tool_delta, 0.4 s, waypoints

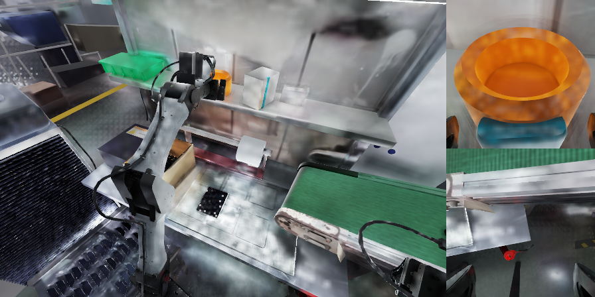R 376 420 59, 24 89 39, 84 1 -54, 73. L -45 290 637, 26 32 91, 96 0 -27, 97. Camera 731, 1 69 72, 100 -1 0

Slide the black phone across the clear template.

R488420544496520461499 L440503428498475500501
